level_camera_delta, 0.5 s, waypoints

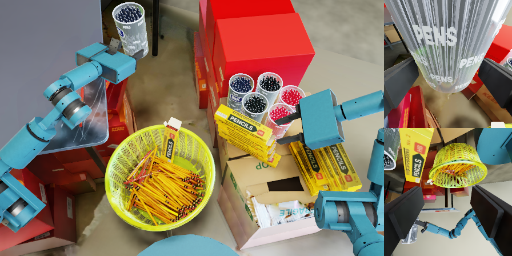R 253 760 415, -74 67 4, -6 0 -100, 54. L -191 701 671, 44 39 81, 88 0 -48, 72. Camera 1507, 0 87 49, 100 0 0

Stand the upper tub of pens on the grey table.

R496499500499500500501 L333508528500474500459
